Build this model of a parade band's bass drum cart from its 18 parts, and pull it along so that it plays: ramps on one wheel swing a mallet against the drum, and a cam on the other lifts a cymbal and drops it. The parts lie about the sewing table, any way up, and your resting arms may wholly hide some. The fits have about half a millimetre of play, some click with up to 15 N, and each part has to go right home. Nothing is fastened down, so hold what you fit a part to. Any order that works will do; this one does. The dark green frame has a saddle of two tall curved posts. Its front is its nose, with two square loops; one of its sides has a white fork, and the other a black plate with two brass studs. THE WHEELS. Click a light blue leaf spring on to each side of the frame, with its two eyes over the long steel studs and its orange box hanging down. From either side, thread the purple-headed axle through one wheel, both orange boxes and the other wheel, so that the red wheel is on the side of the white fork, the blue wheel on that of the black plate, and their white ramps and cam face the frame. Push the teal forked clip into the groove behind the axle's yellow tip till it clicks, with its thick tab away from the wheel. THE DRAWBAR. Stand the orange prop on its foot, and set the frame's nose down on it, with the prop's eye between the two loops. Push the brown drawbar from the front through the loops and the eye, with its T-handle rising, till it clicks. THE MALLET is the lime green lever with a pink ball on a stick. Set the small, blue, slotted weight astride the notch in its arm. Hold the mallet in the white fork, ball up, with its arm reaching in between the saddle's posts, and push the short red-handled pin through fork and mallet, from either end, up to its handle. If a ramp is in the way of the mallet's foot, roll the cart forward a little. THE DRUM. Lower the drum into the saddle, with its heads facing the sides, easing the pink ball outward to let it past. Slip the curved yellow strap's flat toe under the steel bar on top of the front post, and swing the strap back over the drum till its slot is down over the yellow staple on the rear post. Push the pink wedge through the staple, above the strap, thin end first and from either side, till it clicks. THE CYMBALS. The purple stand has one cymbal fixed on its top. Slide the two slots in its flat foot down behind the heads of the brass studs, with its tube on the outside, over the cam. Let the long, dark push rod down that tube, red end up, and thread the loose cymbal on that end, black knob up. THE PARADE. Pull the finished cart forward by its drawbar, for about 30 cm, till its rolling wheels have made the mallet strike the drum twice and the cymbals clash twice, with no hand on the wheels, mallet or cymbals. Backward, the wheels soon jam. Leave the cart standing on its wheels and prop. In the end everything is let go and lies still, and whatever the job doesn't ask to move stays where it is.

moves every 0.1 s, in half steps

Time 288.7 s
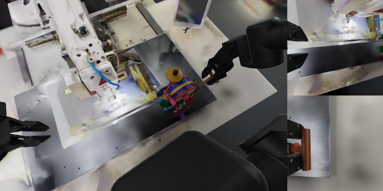C567 R580669340494600501547504412031e614540293 L423634272545588516539497408027e401564177

R496500498
hold
hold
R498488499
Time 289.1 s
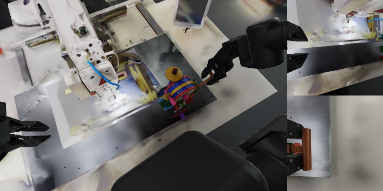C567 R580669339494600501547504412031e614540293 L423634272545588516539497408027e401564177

R500476500
R502454501
R504438500
R505428503
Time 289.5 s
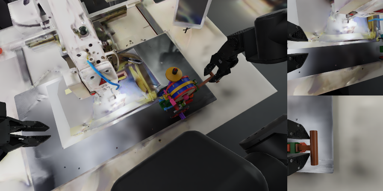C567 R580660339494600500547503412031e614534288 L423634272545588516539497408027e401564177

R505428503
R503444504
R501462503
R500482500
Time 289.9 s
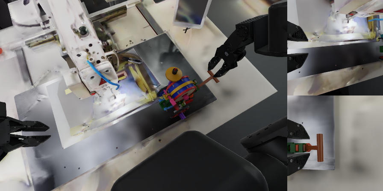C567 R581650339494600501547504412031e614529283 L423634272545588516539497408027e401564177

R500492500
hold
hold
hold
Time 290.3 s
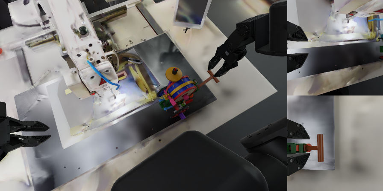C567 R581650339494600501547504412031e614529282 L423634272545588516539497408027e401564177

hold
hold
hold
hold
